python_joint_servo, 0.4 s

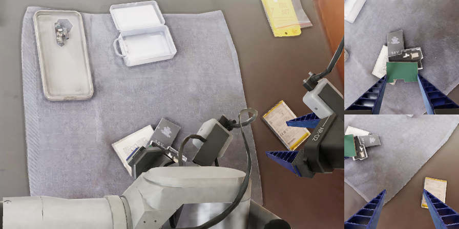R joints 2 -44 3 -122 -52 74 -111, 320 -254 82, 37 33 -87, 67 -74 0, 74. L joints -48 20 -78 -105 12 84 39, 296 -42 27, 46 -16 -88, -66 -72 -21, 63. Camera 141 201 711, 32 -37 -87, -17 -93 33
right.servo_j([0.042, -0.760, 0.044, -2.126, -0.900, 1.294, -1.931])
right.gripper.move(0.074)
left.servo_j([-0.842, 0.344, -1.370, -1.827, 0.218, 1.471, 0.676])
left.gripper.move(0.063)

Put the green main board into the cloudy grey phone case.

left.servo_j([-0.936, 0.489, -1.244, -1.970, 0.486, 1.443, 0.868])
left.gripper.move(0.022)
